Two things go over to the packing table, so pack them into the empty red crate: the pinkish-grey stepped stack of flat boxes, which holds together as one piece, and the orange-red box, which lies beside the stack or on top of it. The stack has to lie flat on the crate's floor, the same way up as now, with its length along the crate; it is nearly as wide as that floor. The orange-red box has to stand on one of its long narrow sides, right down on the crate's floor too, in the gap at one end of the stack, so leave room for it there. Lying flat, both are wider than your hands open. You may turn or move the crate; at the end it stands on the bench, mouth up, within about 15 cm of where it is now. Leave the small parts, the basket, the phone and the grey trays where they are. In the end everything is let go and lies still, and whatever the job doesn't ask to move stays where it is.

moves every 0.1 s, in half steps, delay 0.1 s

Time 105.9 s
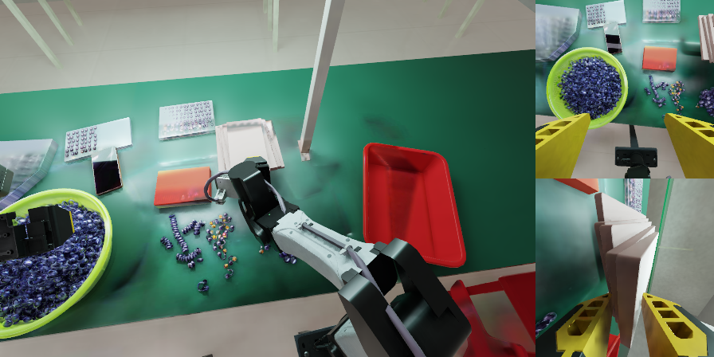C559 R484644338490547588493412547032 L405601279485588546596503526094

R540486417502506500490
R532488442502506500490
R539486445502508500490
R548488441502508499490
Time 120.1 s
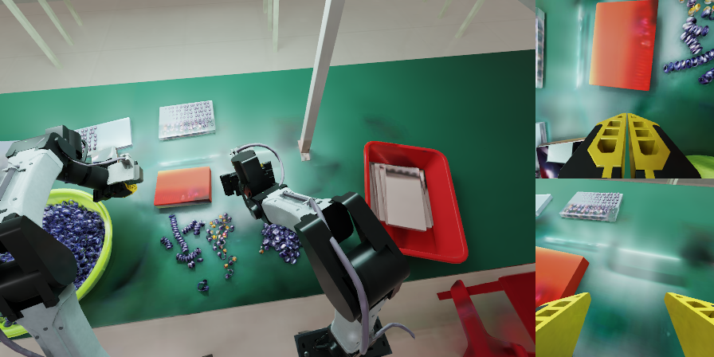C559 R476659351471563572593502536092 L401660329539589523525514404000

R469508530504506507500 L517516516503512495500
R471504528506506508500 L517512514503510495500
R471502526507504506500 L515508514503510495500
R472502524505504505500 L515510514501510494500
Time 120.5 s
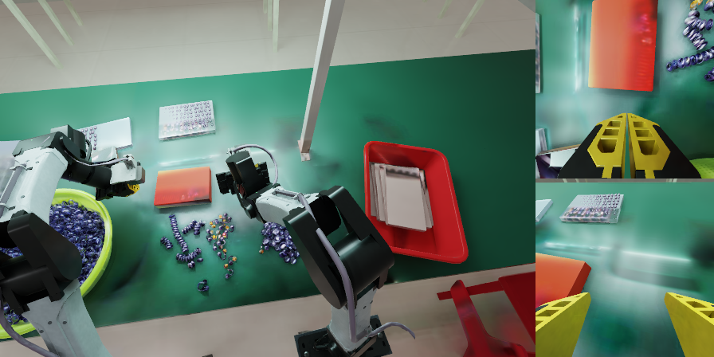C559 R473661353470561573594506534092 L401662330539589522521515403000

R472502524505504505500 L516510512501510494500
R474502525505504505500 L516512512501508494500
R479500522505504503500 L516508510501508494500
R483500519 L516506510501506494500
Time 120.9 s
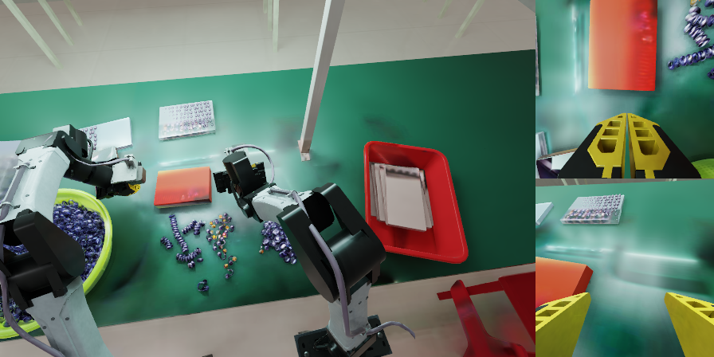C559 R471662354470561573594507533092 L401663331540589521518515403000

R484496517 L517506508501504494500
R484496517 L517506506501504494500
R486496517 L517506506501504494500
R486496517 L518506504499504494500
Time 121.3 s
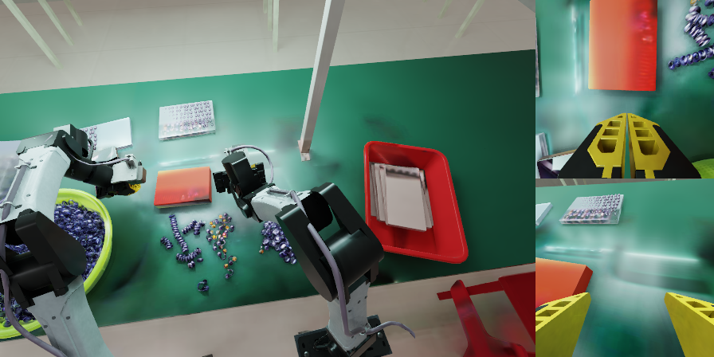C559 R470662355470560574594508532092 L401663331540589521518515403000

R489498512 L516506504501504494500
R494498507 L509502504
R497498503 L504498501
hold
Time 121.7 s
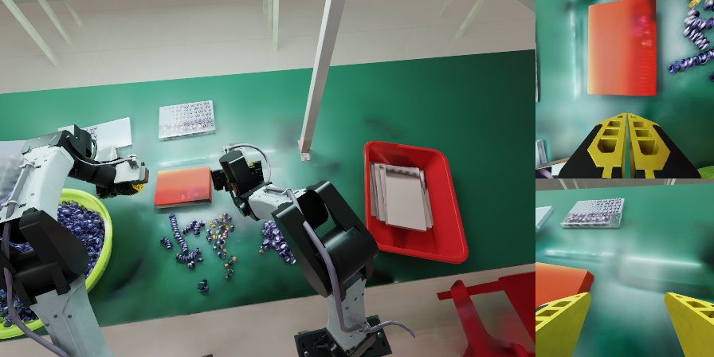C559 R469662356470559575595507532092 L403664332542588520516515402000

hold
hold
hold
R500522502 L504522507493500503500
R500542502 L509544514489500504500
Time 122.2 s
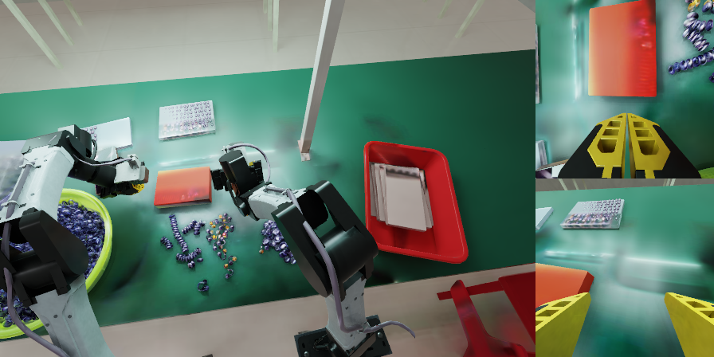C559 R469662357470558576595507532092 L403664332543588521516515402000

R502560499 L510560517488500506500
R506566493495500497500 L507564512488500506500
R509556490495500497500 L498548508492498506500
R511550488495500497500 L492536506498496508500
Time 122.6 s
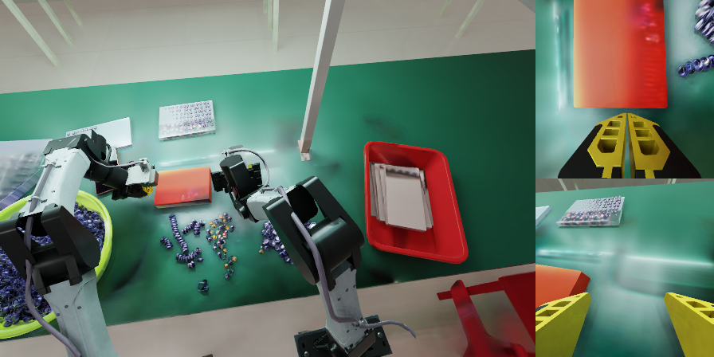C559 R467668358469556577595508532092 L406673334544588514514509401000

R511542486495500497500 L498522508503496507500
R512542484493500494500 L507520497500496502500
R512536482493500494500 L519506496502498499500
R512530482493500496500 L529492500507498496500
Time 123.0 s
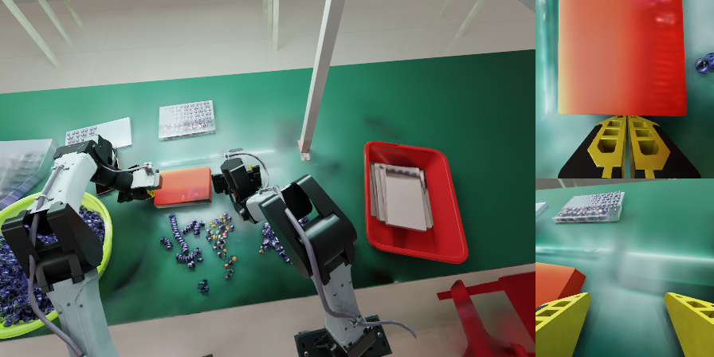C559 R467671359469556577595508532092 L406678335544588516514511402000

R512524484495500497500 L527492498
R512522484495500497500 L530494497501498494500
R512524482493500496500 L537492498502500490500
R512526482493500496500 L542492497502500490500
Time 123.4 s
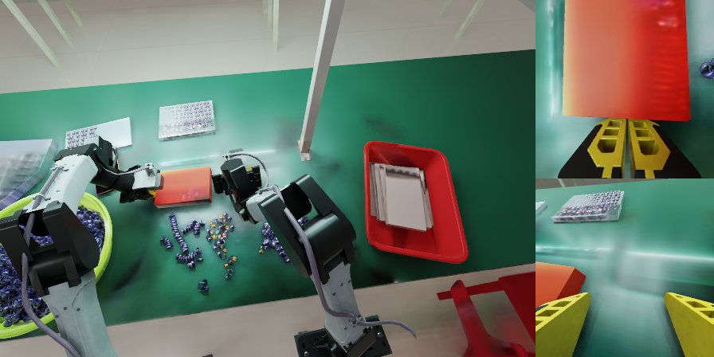C559 R467672359470556577595508532092 L408678336545587520515515402000

R509520486495500497500 L538492496500502492500
R507514489 L538492496500502492500
R506510493 L535492498502500492500
R506510493 L539492499502500490500
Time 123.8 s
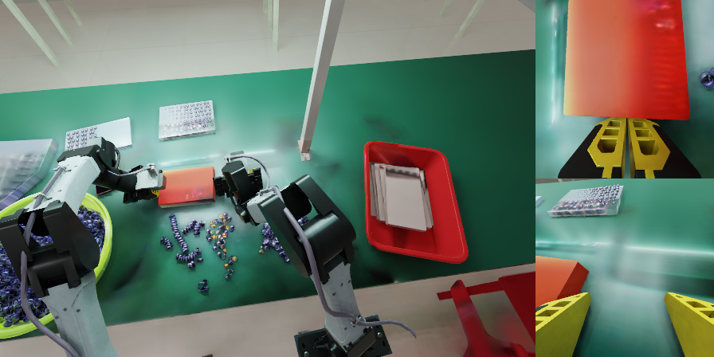C559 R468673358470557576595508531092 L410679336548585521515516402000

R504510493 L540492497500500490500
R504508493 L540492497500502490500
R503508495 L540492497500502490500
R501508494 L538492496500502492500
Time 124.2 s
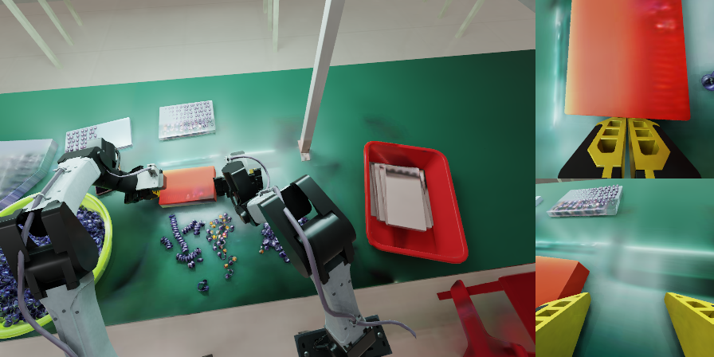C559 R468673358471557577595507531092 L411679336548584523516518403000

R501508494 L538492496498502491500
R501508494 L538492496498502491500
R501508494 L538492496498502491500
R501506494 L534492495498504491500
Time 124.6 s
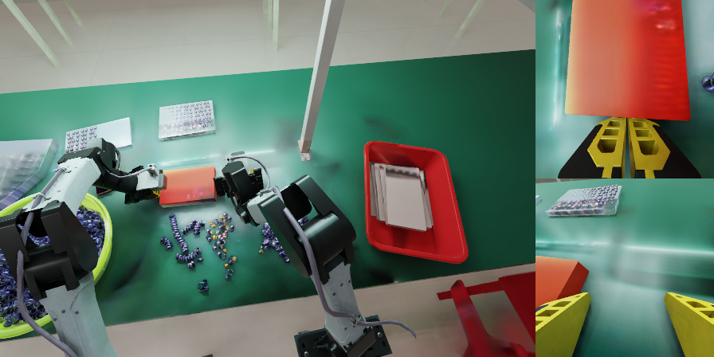C559 R469673358471557577595507531092 L411679336549584523516518403000

R499506494 L533492497499504494500
R497506495 L531492499499504494500
R495506495 L529494498499504494500
R495506495 L529492498499504494500
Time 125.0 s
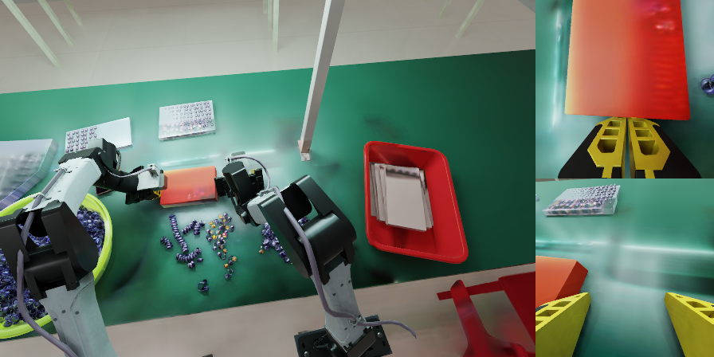C559 R469674358472557577595506530092 L412679336549584523516517403000

R495504495 L527492498499504494500
R495504497 L527494498499504494500
R495504497 L527494500501504494500
R495504497 L527492500501504494500
R495504497 L527494500499504494500
R493504496 L525494500499502494500
R493504496 L524494501501502494500
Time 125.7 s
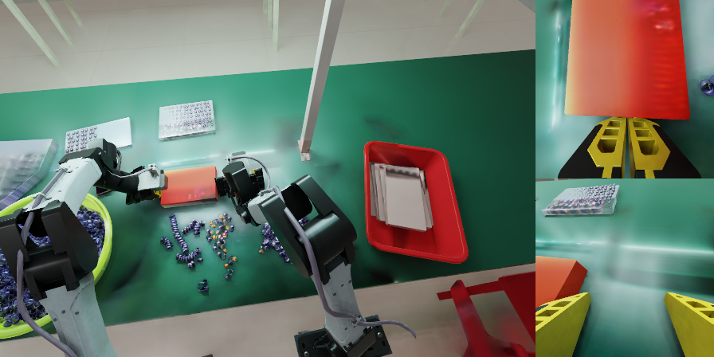C559 R470674358473558577595506530092 L412679336549584523516517403000

R493504496 L524494501501504494500
R493504496 L525492500499504494500
R491504496 L522494501501504494500
R491504494 L522492503501504494500
R491504494 L522492501501504494500
R491504496 L522494501501504494500
R491504496 L522492503501504494500
R491504496 L522492501501504494500
R491504496 L522494503501504494500
R491504496 L522492503501504494500
R491504496 L522492503501504494500
R491504496 L522492503501504494500
R491504496 L526474502501502494500
R491504496 L532454503501500494500
R493504496 L540430505502492492500
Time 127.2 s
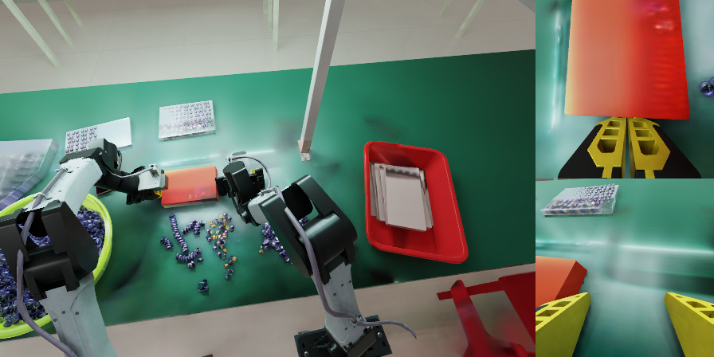C559 R470674358473558577595506529092 L413679335549584523517517403000

R493504494 L545406508504486491500
R491504494497494503500 L553386512509474486500
R488504491497494503500 L558382517512464482500
R480504489497490503500 L560388518511456478500
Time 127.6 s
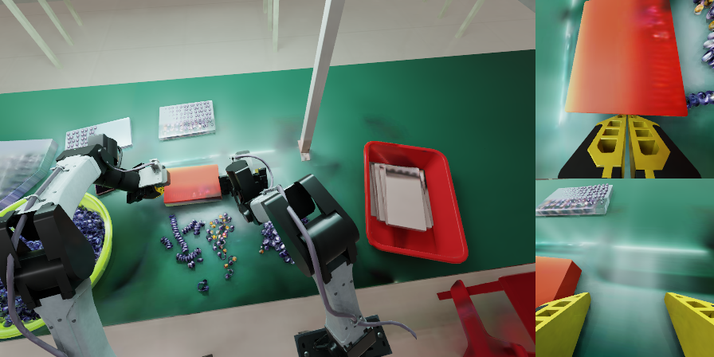C559 R473674359476558578596505526092 L416671334546585526526515405000

R475504486497488505500 L562398516508452475500
R471504485497486505500 L567412511504450472500
R469502485496484507500 L570424508500448471500
R467502484496484507500 L573438504498448473500
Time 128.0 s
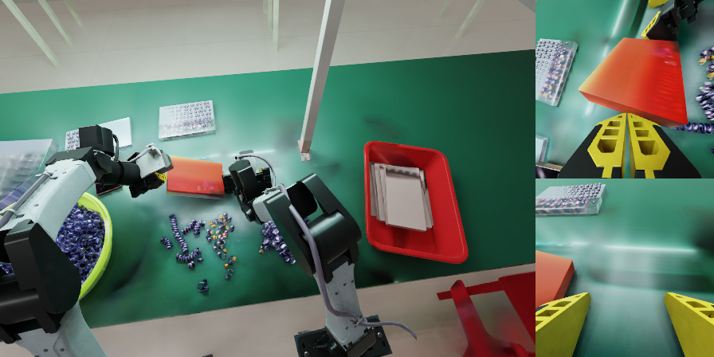C559 R476674360479558579597503524092 L423657336542579544549521416000

R465502484496482509500 L571452502494448474500
R463500483495482511500 L568468499489446475500
R463500483495482511500 L558484499487442478500
R465500484495484511500 L548500497484438480500
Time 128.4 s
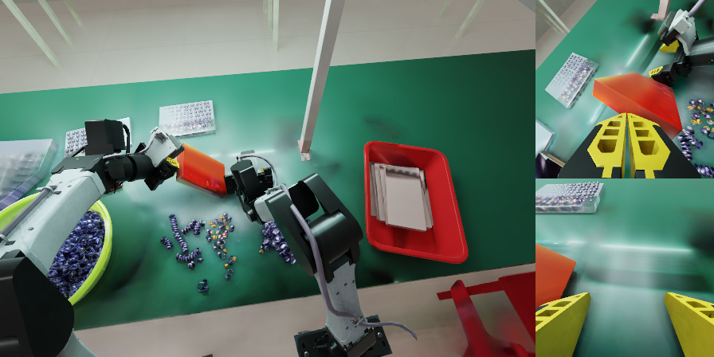C559 R478674360480558579597501524092 L437644338540570559569520430000

R467500484495484511500 L537510498481434483500
R468500487495484511500 L525520500479430485500
R472500487497486512500 L512526503480426489500
R476502488498488510500 L500528508483422492500
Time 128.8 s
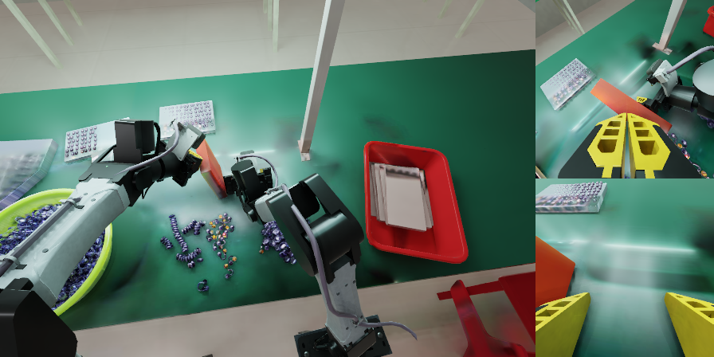C559 R477674359478558578597502526092 L455637338536566566583509446000

R476502490496488509500 L495528511487420495500
R479502491496490509500 L482526514488422497500
R481500492496490509500 L476524517492426498500
R490500491496490509500 L468522515494444501500
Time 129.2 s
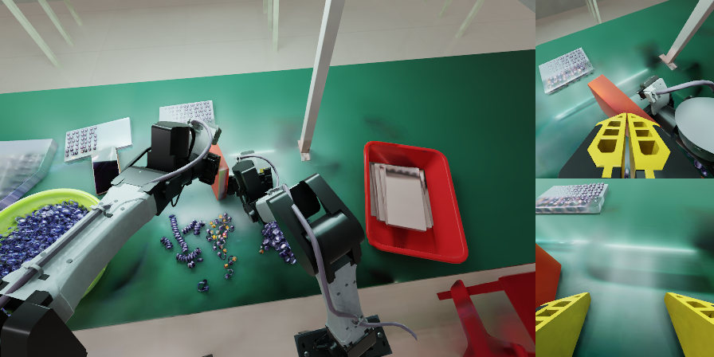C559 R477674359476558578596503527092 L465637339522567571595501470000

R497498493496490507500 L461522516495460503500
R509496490496492507500 L448504519494470507500
R517492488497494505500 L444488520496474509500
R524488485 L442470521500476510500
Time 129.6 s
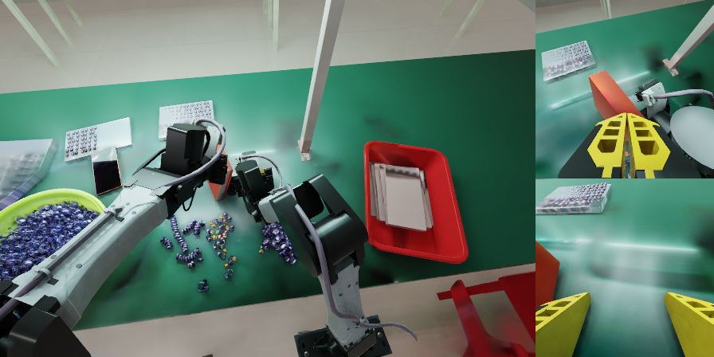C559 R477674358472558576595506530092 L469636337517569571598496480000

R529484488 L443452526504478511500
R529466472508502500496 L423436515508478510500
R524448456515504499500 L407424503514480509500
R515448469516506500500 L405432501514480509500
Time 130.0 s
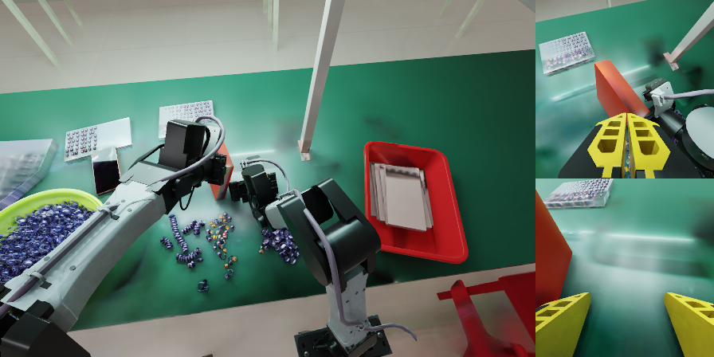C559 R481674351470560574594508532090 L468635335516573566598496481000

R504428474523506499492 L392426489517480508500
R498410471529508500492 L384438477512480509500
R498400475533510501500 L387452474507482512500
R491384488538512505495 L385454473509482512500
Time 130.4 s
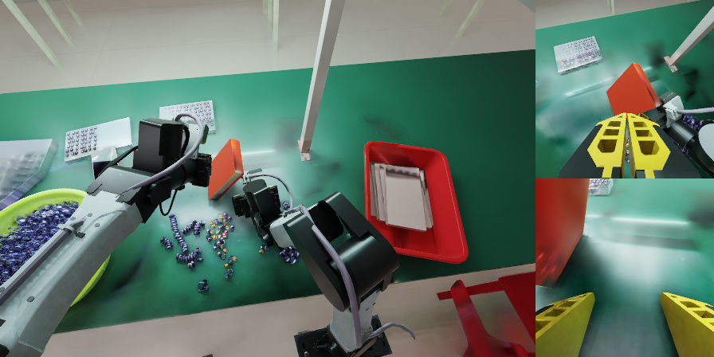C559 R482673339470561573594505534082 L461628329516571568598495483000

R487380493538514505495 L382456471511482513500
R486384497538514505500 L385462472509482512500
R479386501536514504500 L382462471509480512500
R475390502536516502500 L379468466510480510500
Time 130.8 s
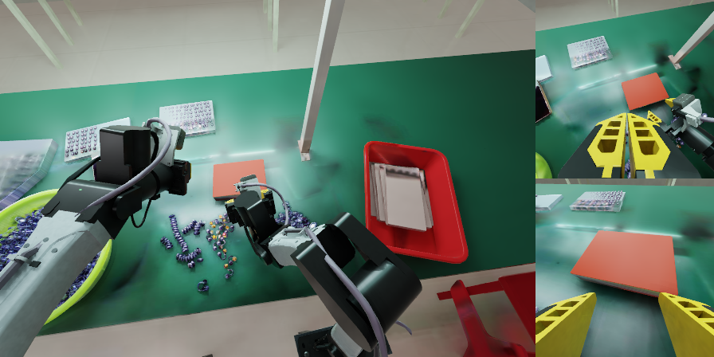C559 R478664332469554578594502535077 L451624323514570570599495485000

R474394504534516504500 L381472466507480512500
R472390506534518504500 L381472466509480512500
R472388508534518506500 L384474467509480512500
R466382513535518508500 L386476468507480512500
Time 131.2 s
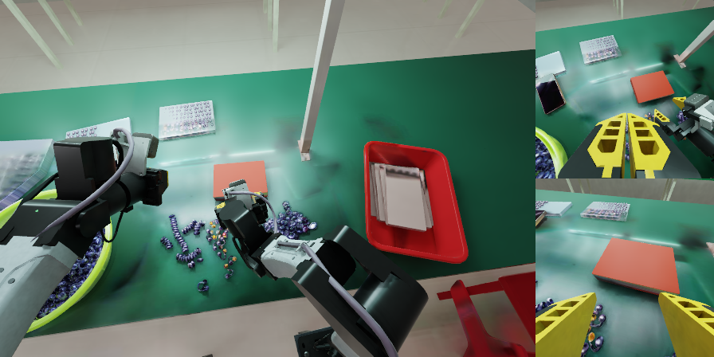C559 R473659327471550582594497535077 L440622316512569571599495488000

R474384525532518512500 L406478478507482512500
R478386526532518513495 L416480483507484512500
R480388524530516513495 L418484481505482513500
R477390521530514513500 L416482483505482513500
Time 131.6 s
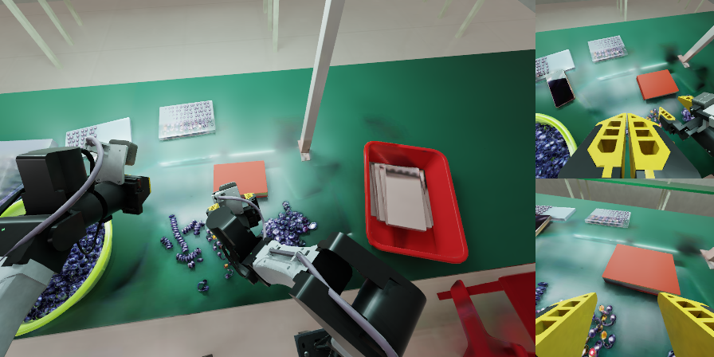C559 R469655324474546585594493533074 L433620312511568572599494490000

R478390524529514515500 L420482484505482513500
R482394523527514515500 L425484487505482513500
R484398523525514514500 L427486487503482513500
R482398523525512514500 L429486488503482513500
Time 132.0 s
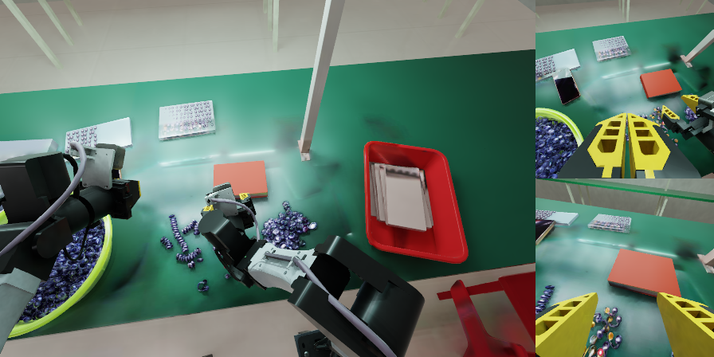C559 R466652323474543586594491532073 L429620310510567573599495491000

R482398523525512514500 L429484488505482513500
R482398523525512514500 L429484488505482513500
R486402524524512514500 L433486489503482513500
R490406524524512514500 L438488492503482513500
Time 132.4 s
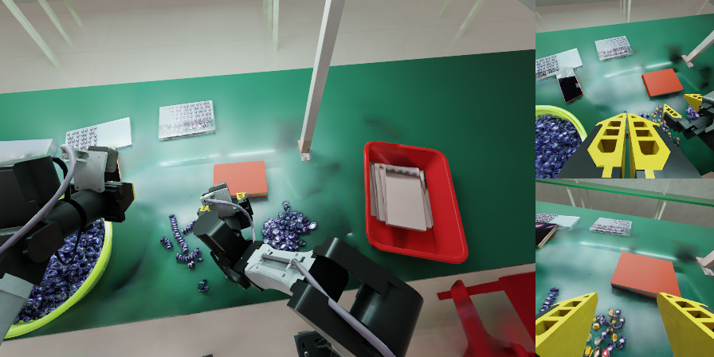C559 R464650323475542587594491532073 L426619308510567574600495492000

R492410525522512513500 L442488495503484513500
R492410525521512515500 L441488497503482513500
R490410524521510515500 L443486497503482513500
R491410522521510515500 L443486497503482513500
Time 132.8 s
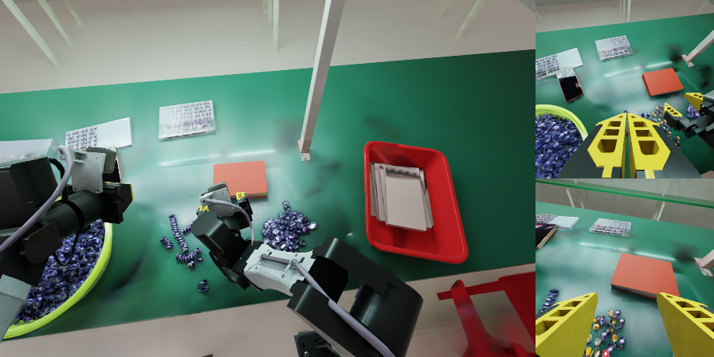C559 R464649323476541588595491531073 L425619308509567574600495492000

R494424519518508512500 L451488497504484511500
R499452512513506507500 L466490498502488511500
R501482506506504501500 L479492501503492507500
L487494503501496504500
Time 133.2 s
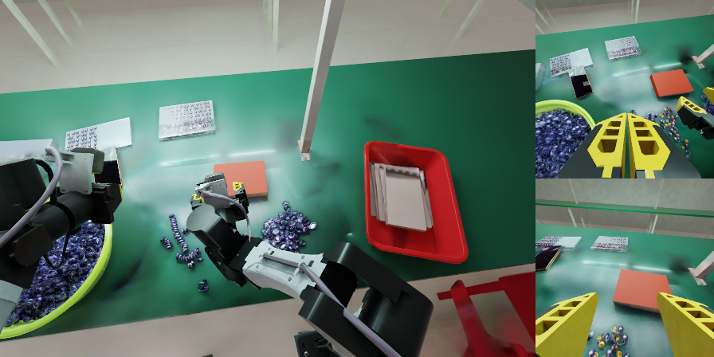C559 R464639325477532592596495526073 L420619307503567574600499498000

L493494503
L497492503
L499492504
L501492502
